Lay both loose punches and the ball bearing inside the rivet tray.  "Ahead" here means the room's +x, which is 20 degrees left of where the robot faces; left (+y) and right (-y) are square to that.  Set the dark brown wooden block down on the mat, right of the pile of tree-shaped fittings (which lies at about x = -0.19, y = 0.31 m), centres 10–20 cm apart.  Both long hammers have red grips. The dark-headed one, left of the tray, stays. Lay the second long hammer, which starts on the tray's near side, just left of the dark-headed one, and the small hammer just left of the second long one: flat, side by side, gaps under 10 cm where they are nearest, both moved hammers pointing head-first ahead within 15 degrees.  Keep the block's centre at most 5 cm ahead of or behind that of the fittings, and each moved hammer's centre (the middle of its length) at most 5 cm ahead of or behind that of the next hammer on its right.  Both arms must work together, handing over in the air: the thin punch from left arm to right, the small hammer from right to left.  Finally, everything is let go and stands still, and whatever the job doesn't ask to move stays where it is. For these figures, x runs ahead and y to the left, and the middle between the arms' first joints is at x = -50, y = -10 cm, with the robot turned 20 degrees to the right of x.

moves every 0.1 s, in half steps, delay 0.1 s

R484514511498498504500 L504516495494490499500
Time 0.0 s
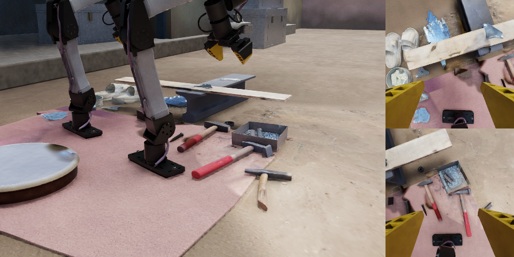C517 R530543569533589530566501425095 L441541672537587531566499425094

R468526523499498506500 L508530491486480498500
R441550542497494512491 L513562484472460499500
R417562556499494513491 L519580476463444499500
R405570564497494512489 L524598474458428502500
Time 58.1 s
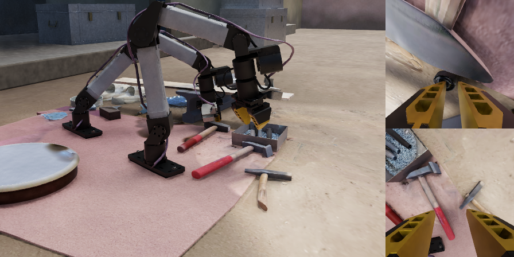C517 R543584531521597512550500413054 L520614637517598511402517505019

L469496487495504511500
L468496488493504510500
L500500500500500500500
L500500500
hold
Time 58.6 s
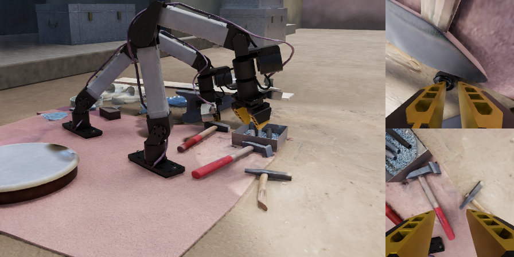C517 R543584531521597512550500413054 L519614637516598511401516506019

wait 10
L504496502502502501500
L504492502501504503500
L504486502502508505500
L504480502501510507500
L508480501501510507500
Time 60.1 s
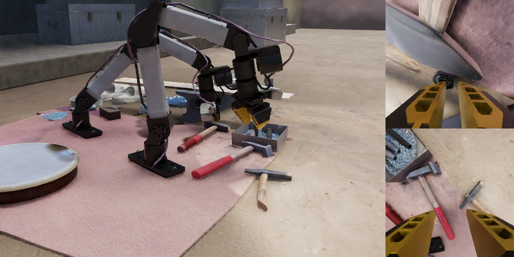C517 R543584531521597512550500413054 L518613637515598511401514508019

L509484504502508505500
L509492504501508507508
L510498502503510508508
L514500502504512511520
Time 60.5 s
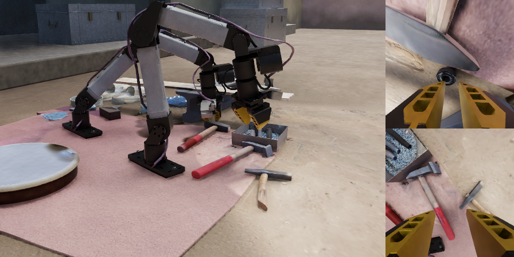C517 R543584531521597512550500413054 L519611637512599510401510512024

L517500501503516512516
L516498503503516512518
L511498505503514512511
L502498505503512512509
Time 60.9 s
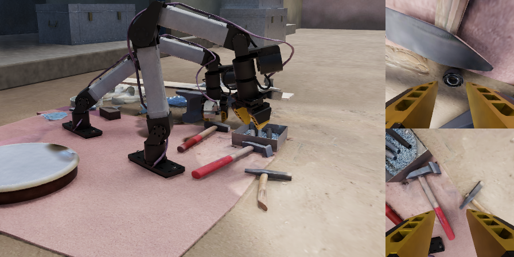C517 R543584530521597512550500413054 L523611636508599511402506518049

L498500504502510510500
L497500503503506508500
L497500503502504505500
L502500505
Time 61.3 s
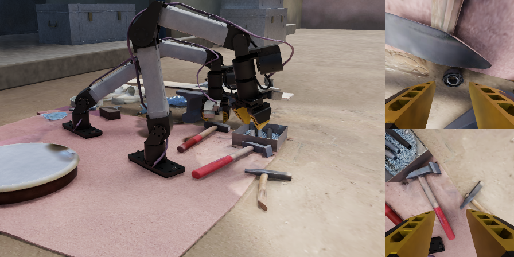C517 R543584530521597512550500413054 L522611636504599511403501522055

L504500506
L506500507
L507498505
L503500503
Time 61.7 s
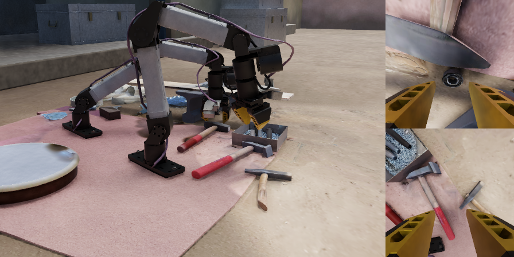C517 R543584530521597512550500413054 L522611636503599511403500523055

hold
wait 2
L498510504
L500520504
L498528504
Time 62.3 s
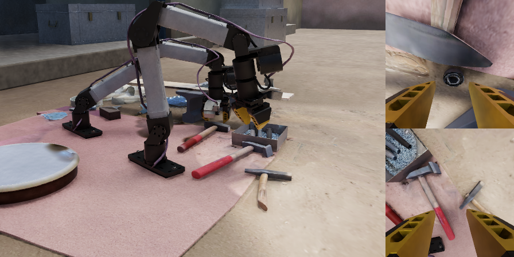C517 R543584530521597512550500413054 L523612636503599512403500524055

L499534502
L501526503
L506512502
L507504503
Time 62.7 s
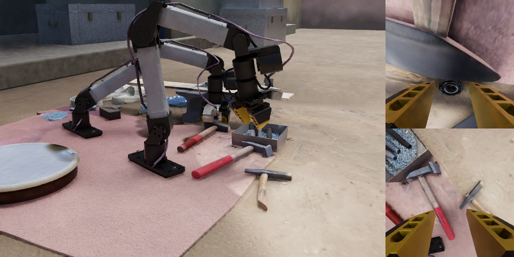C517 R543584530521597512550500413054 L522616636502599512403499524055

L504504502
L502504501
L502504501
hold
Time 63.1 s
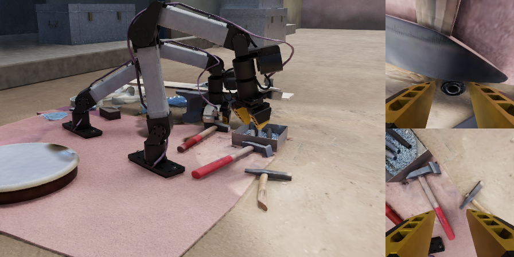C517 R543584530521597512550500413054 L522616636503599512403500524055

hold
hold
L502498501499500497460
L502498501499500497460
